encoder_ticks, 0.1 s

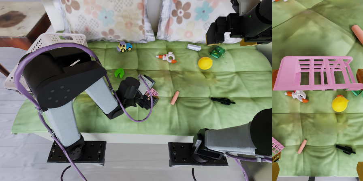R joints -13 78 97 -83 -6 -11, 278 -276 310, 45 0 -89, 0 -100 0, 93. L joints -46 106 23 54 -1 0, 273 -51 30, 61 -62 -48, -71 -70 -1, 92. Camera -83 1 570, 55 1 -83, 2 -100 0
1904,2933,3157,1102,1984,1922,93,1521,3254,2310,2664,2041,2050,92

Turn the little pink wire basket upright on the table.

1904,2933,3157,1102,1984,1922,93,1521,3254,2310,2664,2041,2050,89
